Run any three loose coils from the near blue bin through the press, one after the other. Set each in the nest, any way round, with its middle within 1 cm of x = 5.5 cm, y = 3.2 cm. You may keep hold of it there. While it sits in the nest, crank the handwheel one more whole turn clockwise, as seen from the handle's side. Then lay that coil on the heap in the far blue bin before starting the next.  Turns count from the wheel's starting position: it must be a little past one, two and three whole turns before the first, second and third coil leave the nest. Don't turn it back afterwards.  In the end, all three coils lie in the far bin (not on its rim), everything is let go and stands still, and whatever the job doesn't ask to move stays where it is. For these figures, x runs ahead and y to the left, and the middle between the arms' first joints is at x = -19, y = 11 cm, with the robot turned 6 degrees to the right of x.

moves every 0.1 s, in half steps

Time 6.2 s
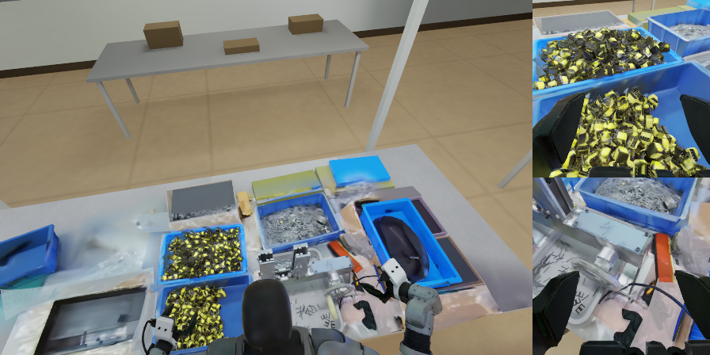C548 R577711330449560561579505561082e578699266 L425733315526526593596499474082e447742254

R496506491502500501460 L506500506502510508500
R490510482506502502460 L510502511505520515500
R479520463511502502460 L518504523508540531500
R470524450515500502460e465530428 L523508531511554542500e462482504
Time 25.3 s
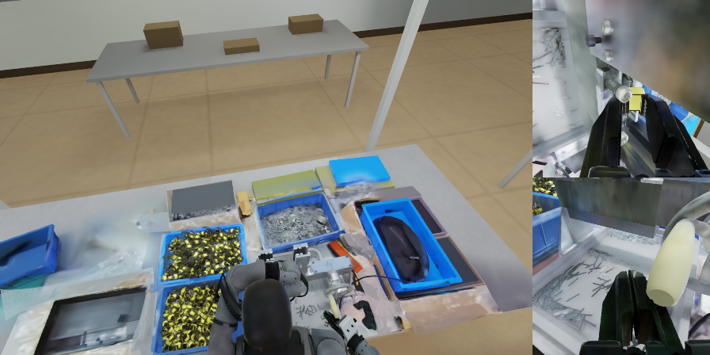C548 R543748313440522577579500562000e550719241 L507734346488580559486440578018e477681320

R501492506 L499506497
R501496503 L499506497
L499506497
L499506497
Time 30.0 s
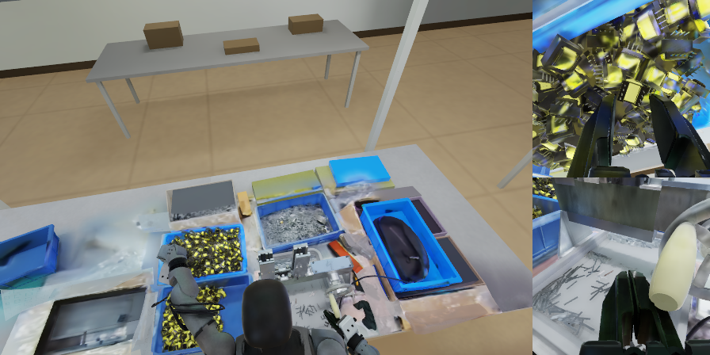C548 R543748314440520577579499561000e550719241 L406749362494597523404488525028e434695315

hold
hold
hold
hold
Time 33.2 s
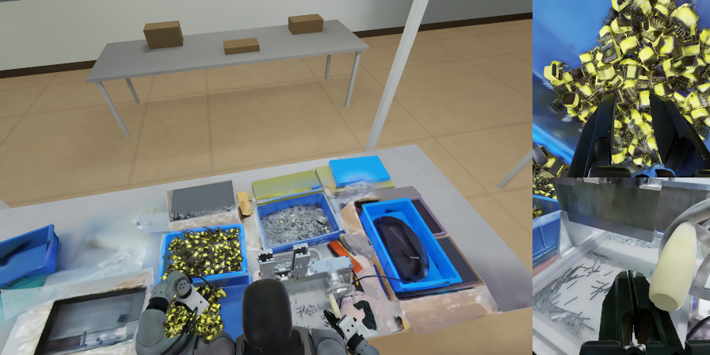C548 R543748314440520577579499561000e550719241 L429750318516597481438495422028e419690284

hold
hold
L502508497
L506518494
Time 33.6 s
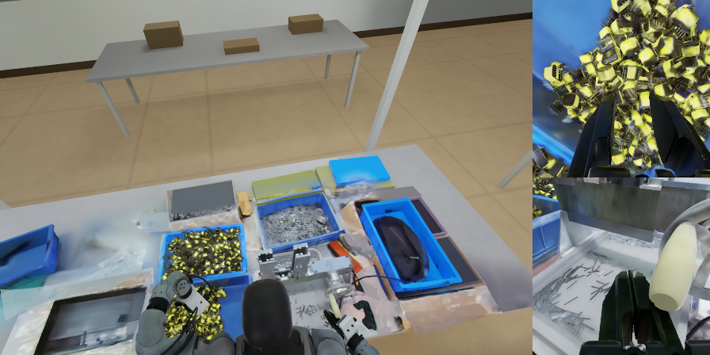C548 R543748314440520577579499561000e550719241 L430750318517597481438495422028e419691284

L506534490
L505546484
L504546486
L502540489
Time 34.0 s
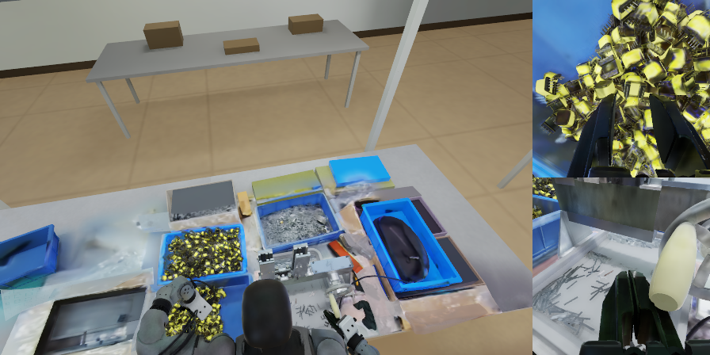C548 R543748314440520577579499561000e550719241 L432757316518597481438496422028e419691285

L500528493
L497520493
L496512495498500503494
L495506497498500503494
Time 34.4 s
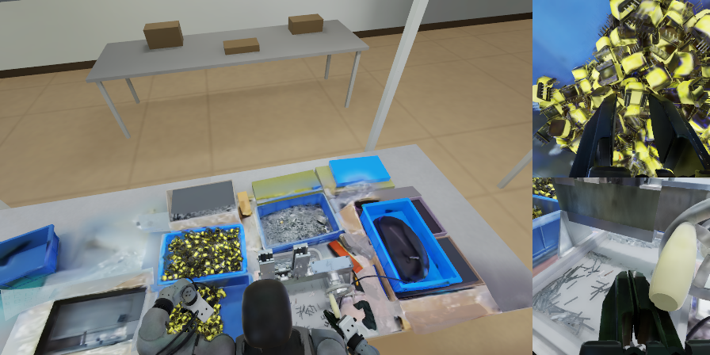C548 R543748314440520577579499561000e550719241 L432759315517597481438495422024e419691286

L495504497498500503488
L495504497499500502488
L495504497499500502490
L496504495499500502491
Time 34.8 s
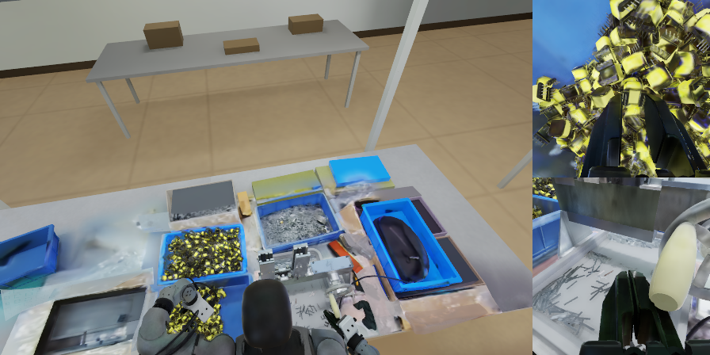C548 R543748314440520577579499561000e550719241 L432759315517597481438495422017e419691286

L496502495499500502494
L498502496499500502494
L495492497499498502504
L496482500
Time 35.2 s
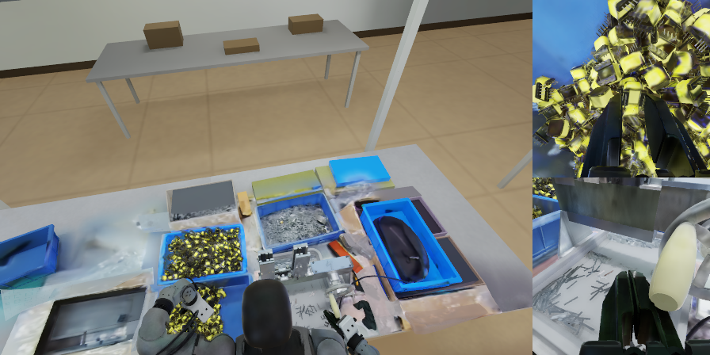C548 R543748314440520577579499561000e550719241 L431759315516597480438494422017e419691285

L501458498
L508438498
L517436496
L519446493
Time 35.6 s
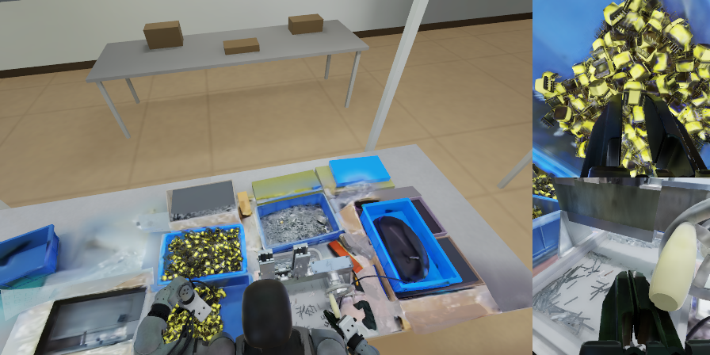C548 R543748314440520577579499561000e550719241 L431751313515597480439493421017e418692280

L515468498
L511482502
L507492504
L506492506
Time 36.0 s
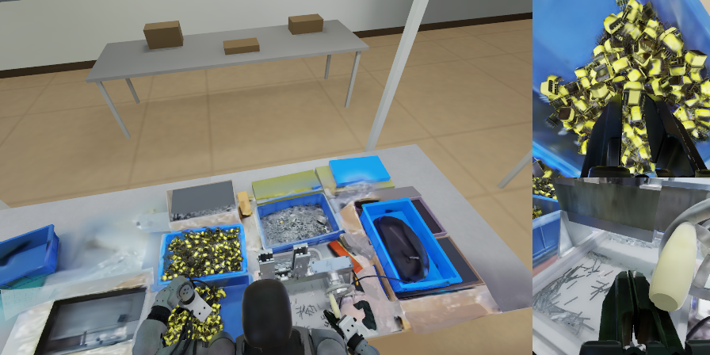C548 R543748314440520577579499561000e550719241 L432748312515597479438493422017e418692278

L506492506
L506492506
L504494505
L502498504
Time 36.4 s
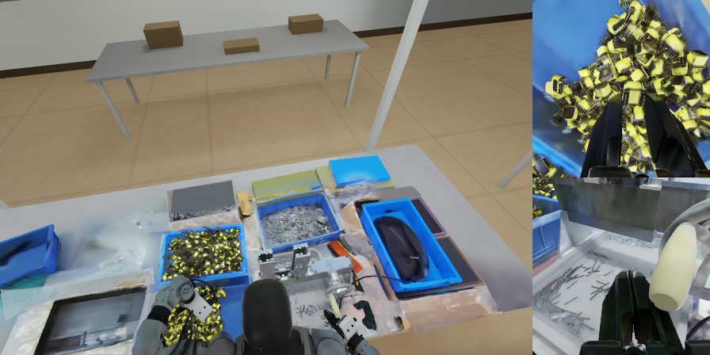C548 R543748314440520577579499561000e550719241 L433748313516597480438494422017e418692278

hold
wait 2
L506496502502514501500
L511494502504526500500
L520488506510550504500
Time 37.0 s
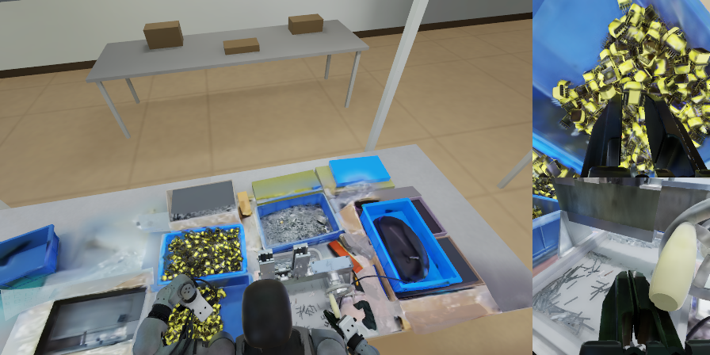C548 R543748314440520577579499561000e550719241 L435747314515597480431496428017e419692280

L526484507513566506500
L531482510515578507500
L534482510516582505500
L534480510516582505500
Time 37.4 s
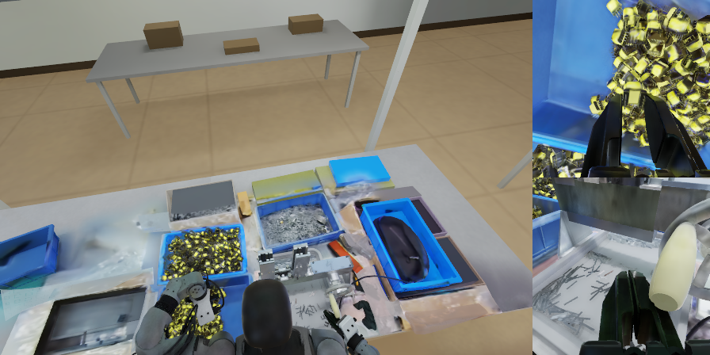C548 R543748314440520577579499561000e550719241 L441743316504599485406499466017e420689285

L534480510516582505500
L539480506516582505500
L547480501517582506500
L553480496517582506500
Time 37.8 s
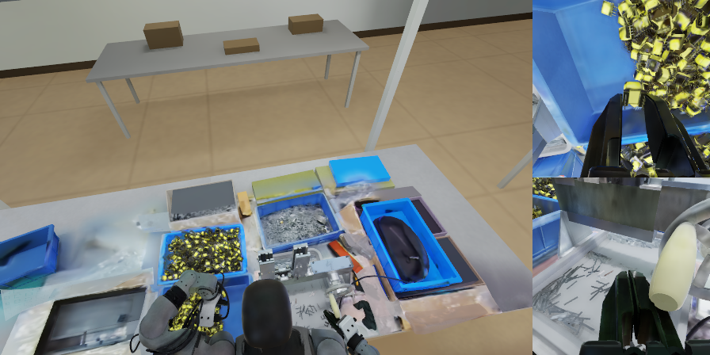C548 R543748314440520577579499561000e550719241 L449739317497600495401498517017e422685291

L558480494517582506500
L558480494516582505500e519486541
L560480495516582505500e524488544
L568478498517580504500
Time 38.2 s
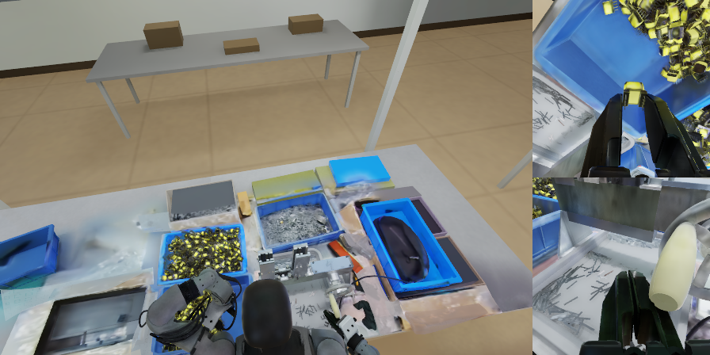C548 R543748314440520577579499561000e550719241 L461736316494600505423492563017e427681299

L572474506520578506500
L591480513515572507500
L608484521512566508500
L619486529510550506500
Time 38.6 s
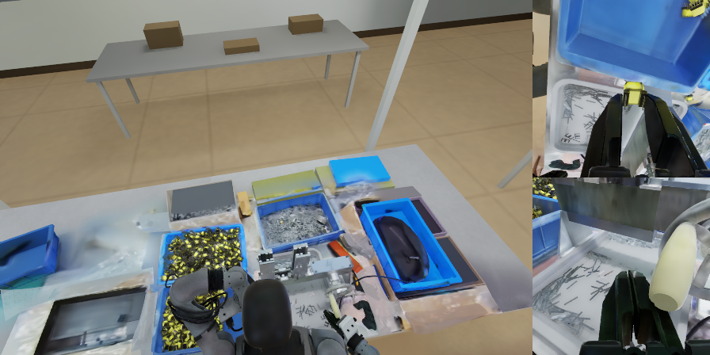C548 R543748314440520577579499561000e550719241 L479733317494599514461485591017e442676312

L621482534511536505500e622494554
L615480535512524503500e618500535
L612478533509516501500
L593474545516510501500
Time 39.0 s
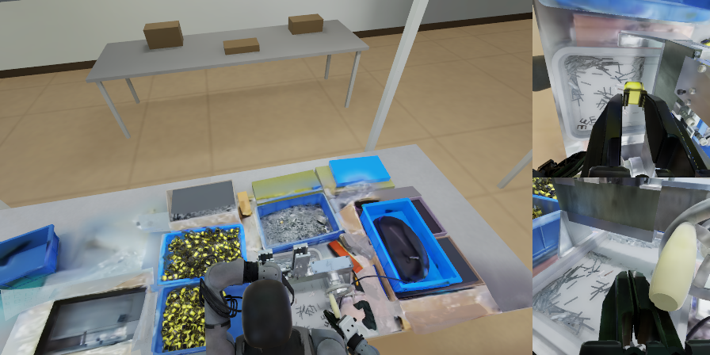C548 R543748314440520577579499561000e550719241 L500731321494598521481478596017e464676319

L575470557522506502500
L546468577536500504500
L524468589543498506500
L505478596549496505500
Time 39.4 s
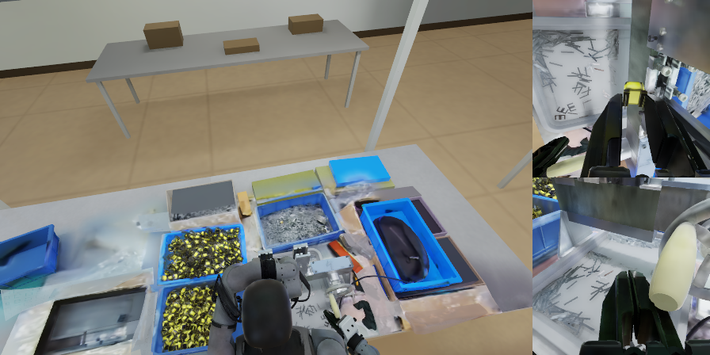C548 R543748314440520577579499561000e550719241 L509727331492592538485461591017e475676318

L496490592550496508500
L493508574542496505500e505508503
L493518560533496504500e505508503
L491526544521496504500
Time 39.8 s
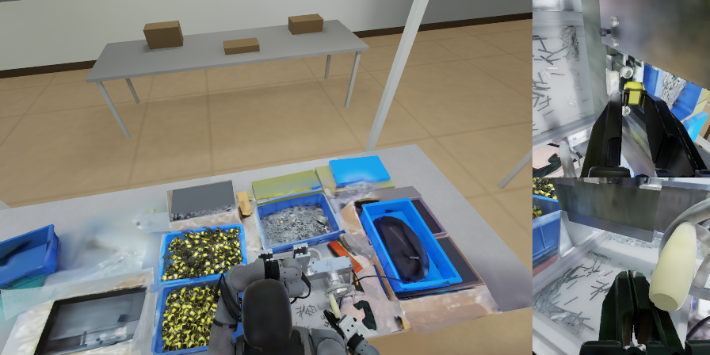C548 R543748314440520577579499561000e550719241 L509729341489583555487444582017e477679319

L492530531513496501500
L493524522509498501500
L493518519509498501500
L495512516506498502500
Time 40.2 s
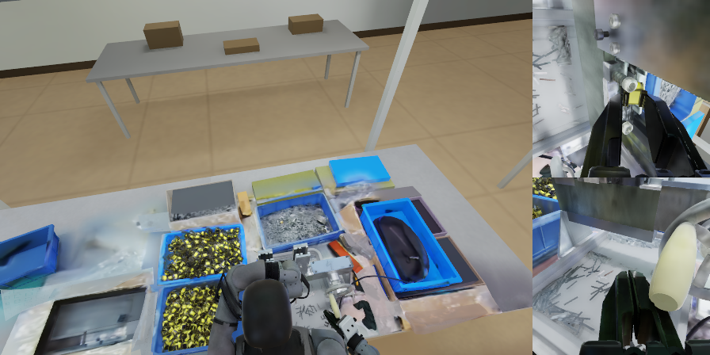C548 R543748314440520577579499561000e550719241 L508733344489581558487441580017e477682320

L492512512
L492512512e501496498
L492512512e499496497
L492510509
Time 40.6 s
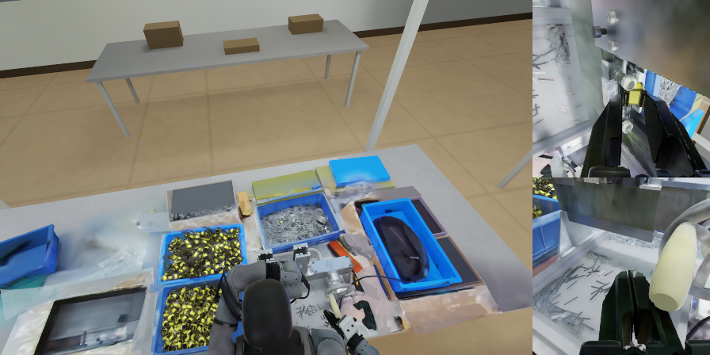C548 R543748314440520577579499561000e550719241 L509733344490580559488440579017e477681320

L492510509
L492510509
L492510509
L492510509
L492510509
L492510509
L492510509
L492510509
L492510509
L492510509
R511472502 L492510509
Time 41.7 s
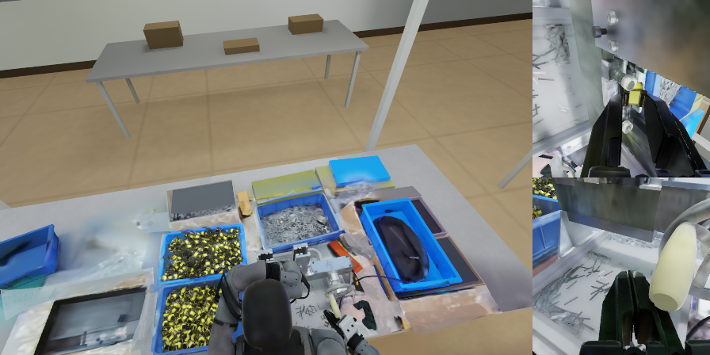C548 R543747314440521577579499562000e551719241 L509733344490580559488440579017e477681319

R519446503 L492510509
R538432508 L492510509
R547434511 L492510509
R562452514 L492510509
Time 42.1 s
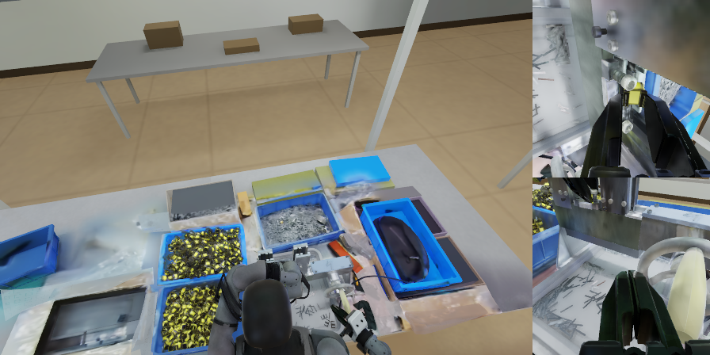C548 R549737315439519577578498563000e556713241 L509733344490580559488440579017e477681319

R576476511 L492510509
R588504511496508500500 L492510509
R586524507493506500500 L492510509
R579550503491506499500 L492510509
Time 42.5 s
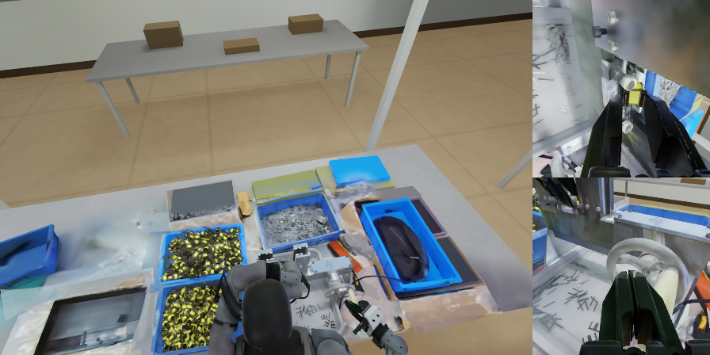C548 R561736319439517577578497562000e562715246 L509733344490580559488440579017e477681319

R571564500491504499500 L492510509
R548578495491502499500 L492510509
R533590490489502498500 L492510509
R505594484489502498500 L492510509
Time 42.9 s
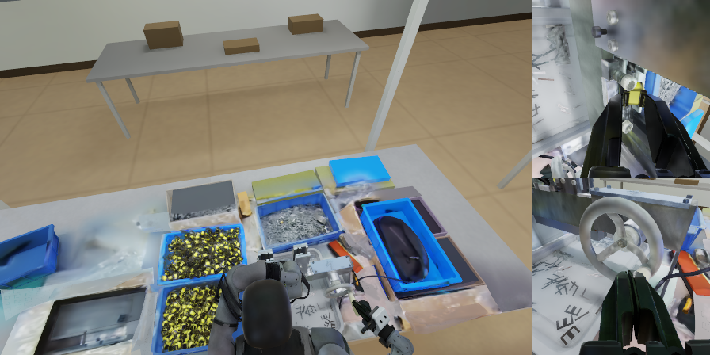C548 R569746321441515579580496560000e564723253 L509733344490580559488440579017e477681319

R488594481487500499500 L492510509
R463584476487498499500e482522503 L492510509
R448574477488496500500 L492510509
R429552474491494499500 L492510509
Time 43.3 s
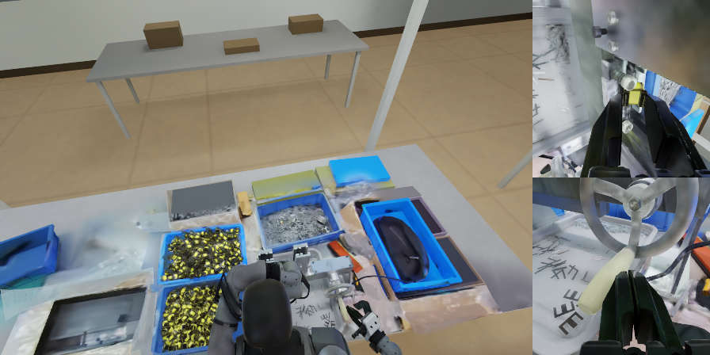C548 R564758319444517581582497557000e560728254 L509733344490580559488440579017e477681319

R418540472490492501500 L492510509
R412510475491490499500 L492510509
R409492475493488500500 L492510509
R420468480496490500500 L492510509
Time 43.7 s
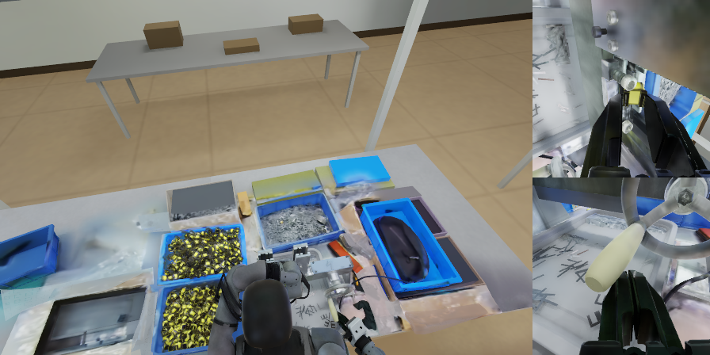C548 R552758316444520581582499557000e554726247 L509733344490580559488440579017e477681319

R427454484497488501500 L492510509
R450436492499492502500 L492510509
R464424496500492500500 L492510509
R479446499502494501500 L492510509
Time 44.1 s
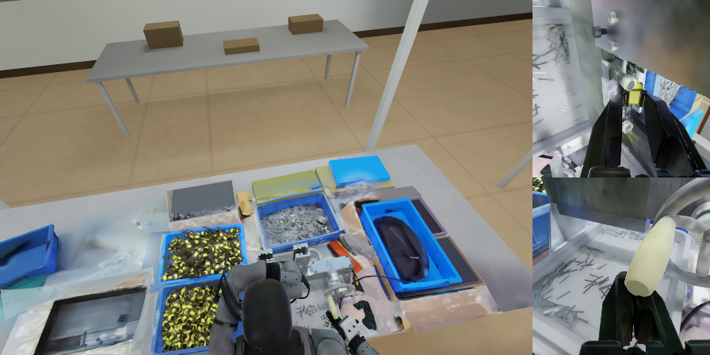C548 R545749314443522579581500559000e552718241 L509733344490580559488440579017e477681319

R483468501504492500500 L492510509
R491490499 L492510509
L492510509
L492510509
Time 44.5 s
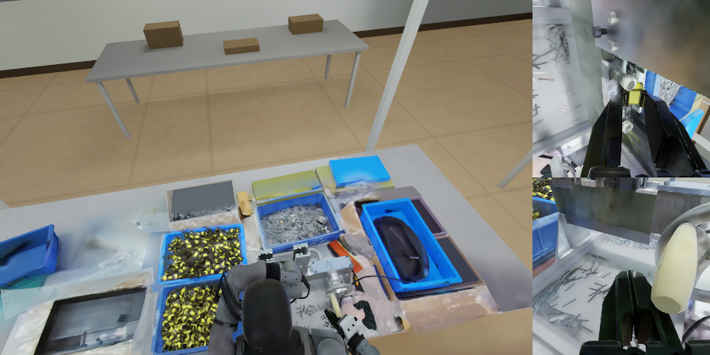C548 R544746314441520578580499561000e552717241 L509733344490580559488440579017e477681319

L492510509
L492510509
L492510509
L492510509
L492510509
L492510509
L492510509
L492510509
L493502507
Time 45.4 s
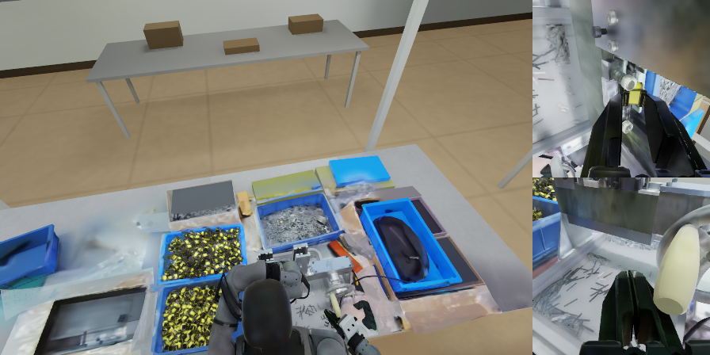C548 R543746314440520577579499561000e553717241 L509733344490580559487440579017e477680319

L491492506
L493472500
L492452497499496502500
L495450478488496497500
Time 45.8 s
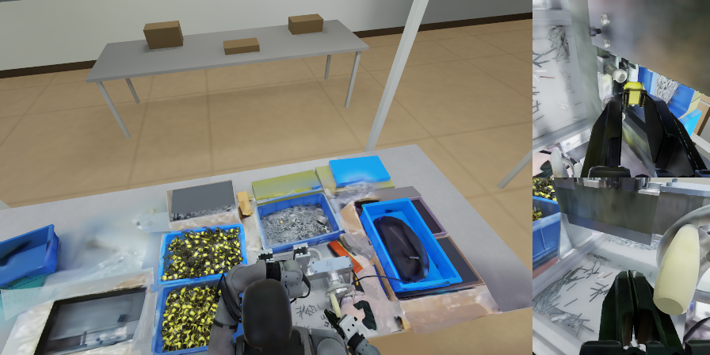C548 R543746314440520577579499561000e553717241 L509729343489581557487442580017e477677317

L497462460475496494500
L496482438462496492500
L496496429458496492500
L481510429460496491500
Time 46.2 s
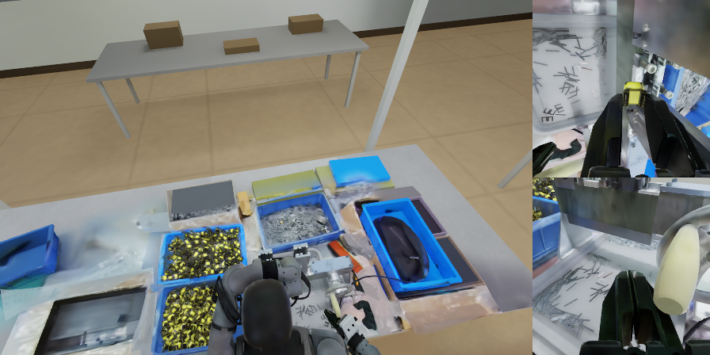C548 R543746314440520577579499561000e553717241 L508726331492592537484462591017e475673315

L467516432465494492500
L436518448474490493500
L409518461483484494500
L387520473490482496500
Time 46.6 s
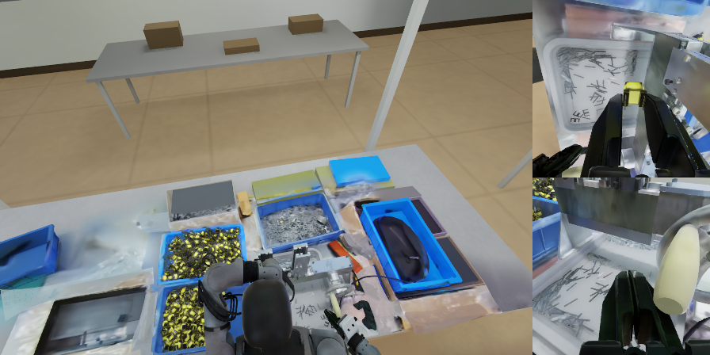C548 R543746314440520577579499561000e553717241 L496729322496597522476478594017e460672315

L382520477492480497500
L377516493499474497500
L373512509507466497500
L374510531513462499500
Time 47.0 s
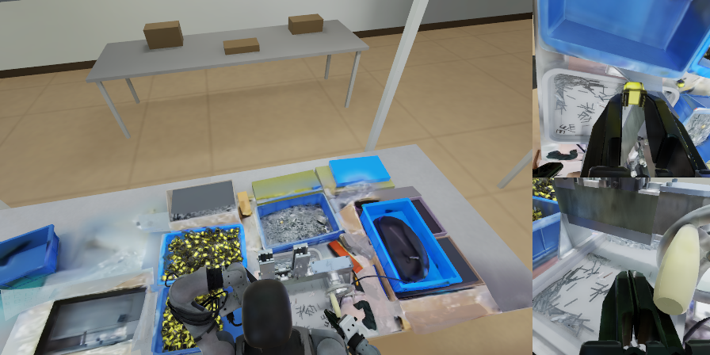C548 R543746314440520577579499561000e553717241 L475731321498598520456481588017e438676309

L374508545514462500500
L385508573512472500500
L396504597509482501500
L402498620511490502500
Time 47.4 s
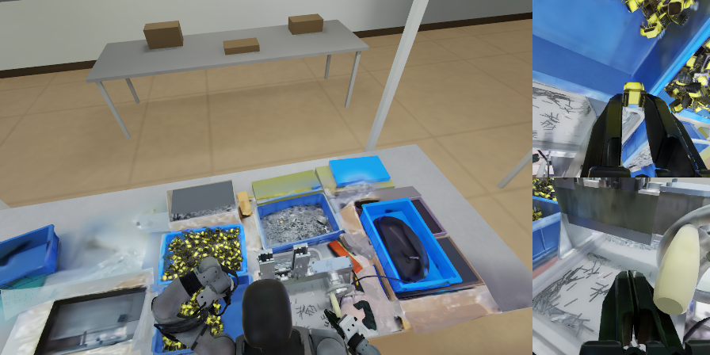C548 R543746314440520577579499561000e553717241 L457734331498598521443482580017e428682303

L394492637515488507500
L393496643511488505500
L390492651511490505500e542446515
L393510627506494509500
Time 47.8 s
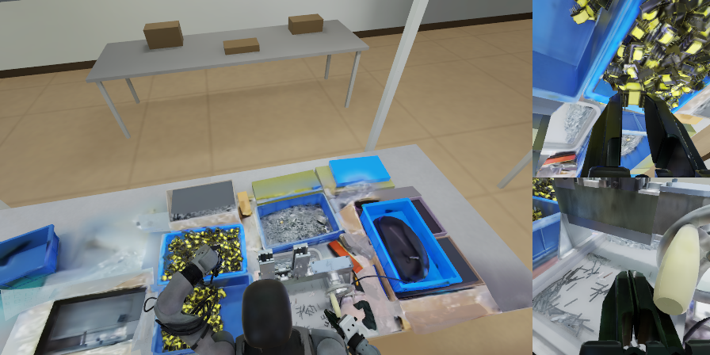C548 R543746314440520577579499561000e553717241 L444732355498596526439478576017e432678304

L404540591497492508500
L431540568501492506500
L454528558506496506500
L467524536505498503500
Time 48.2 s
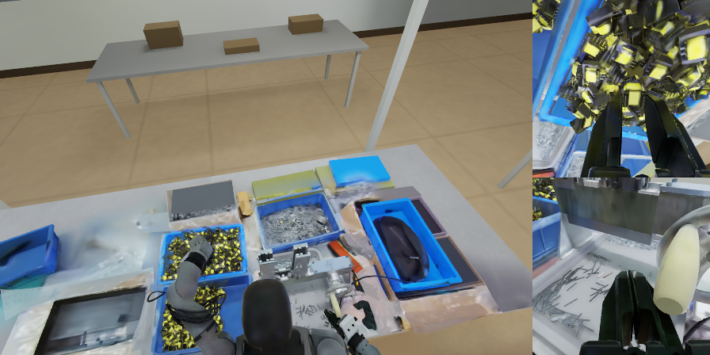C548 R543746314440520577579499561000e553717241 L436741365497597524437480575017e437681312

L478518524506498506500
L480518513505498508500e511502509
L481522507502498508500e511502509
L479522499
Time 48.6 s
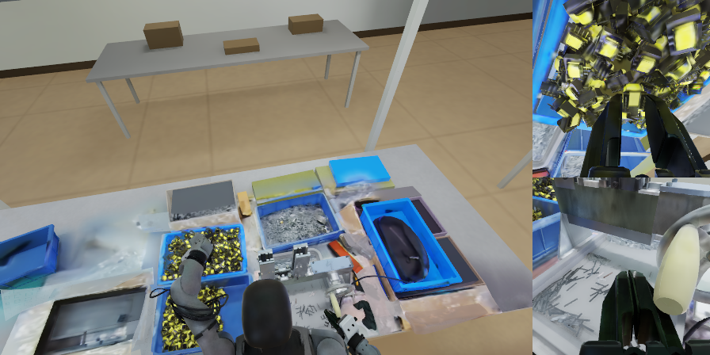C548 R543746314440520577579499561000e553717241 L435741369497596527437477574017e439681314

L480520494
L480518494498500506514
L482518495497500508511
L484510495497498505506
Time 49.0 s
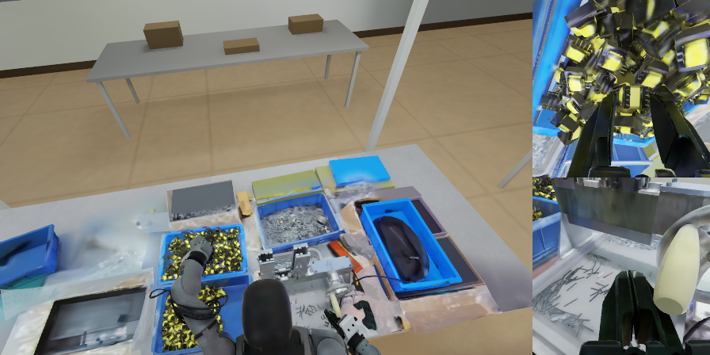C548 R543746314440520577579499561000e553717241 L434745368495597525438477575028e439682314

L485496502
L487494501
L492496502
L494496501
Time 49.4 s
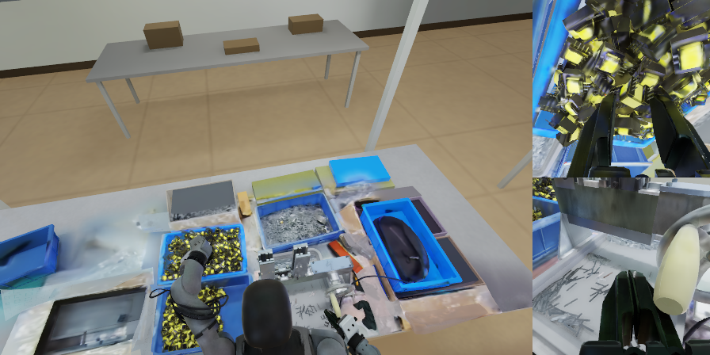C548 R543746314440520577579499561000e553717241 L434745368495597525438477575028e439682314

L496496502
L496498502
hold
hold
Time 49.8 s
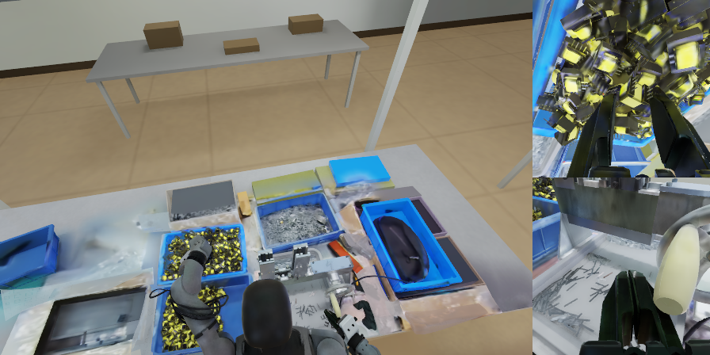C548 R543746314440520577579499561000e553717241 L433744368494596526437476574028e439682314

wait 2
L499490497
L500480493
L507466481503498499500
L513462468504494500500
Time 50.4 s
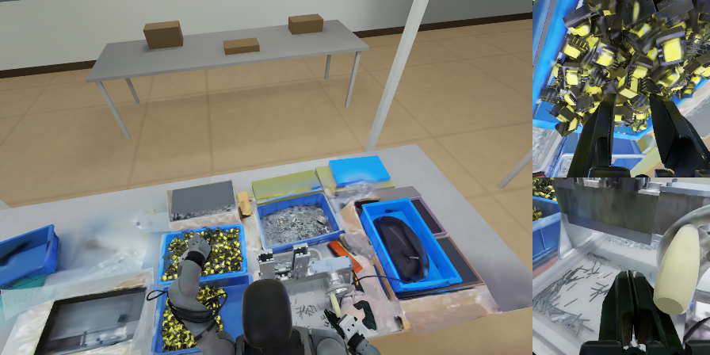C548 R543746314440520577579499561000e553717241 L433739367493595529436473572028e437679311

L531482439514478504507
L548508417521464504507
L569540392506458502500
L579556384489460498500
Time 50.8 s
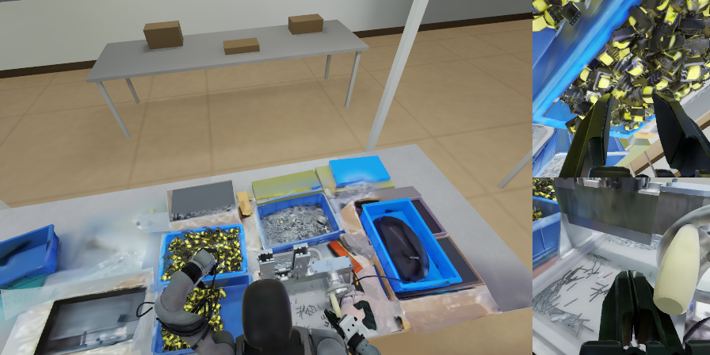C548 R543746314440520577579499561000e553717241 L438740354480591537423462552034e432677304

L575566389477462495500
L568570394473462490500
L543572425470472491500e502534527
L525570454470482491500e503542533
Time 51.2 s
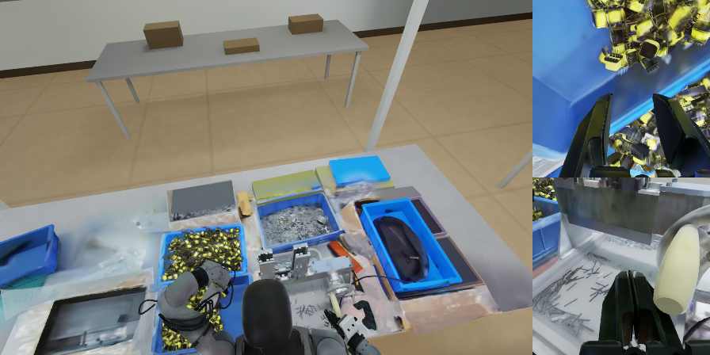C548 R543746314440520577579499561000e553717241 L446753338477596517413471540034e432680307

L514550485479494492500
L511530502488500492500
L509516501494502494500
L507506500
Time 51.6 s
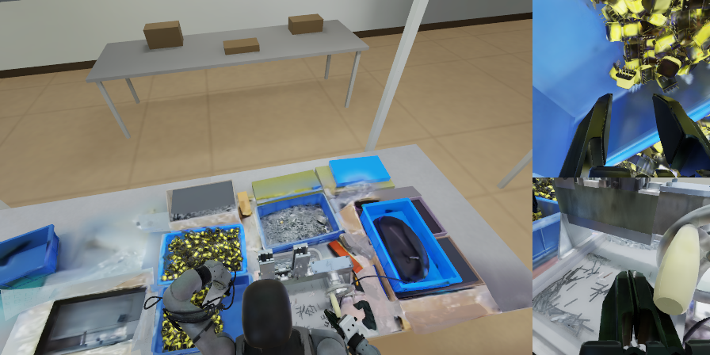C548 R543746314440520577579499561000e553717241 L446758337479597509411477540034e433684310

L510502499
L511502498
L511502498
L509502496
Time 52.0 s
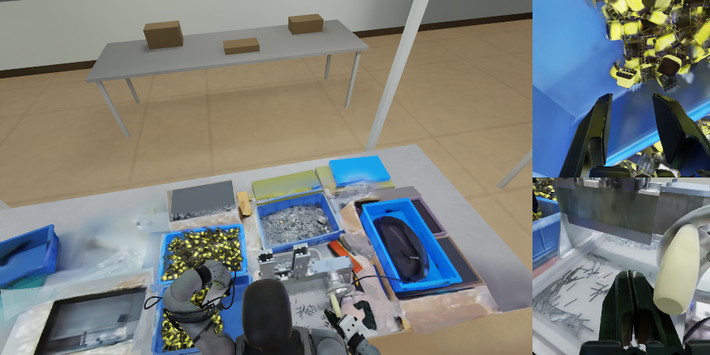C548 R543746314440520577579499561000e553717241 L446758337479597510411477540034e433684310

L509500496
L507500497
hold
hold
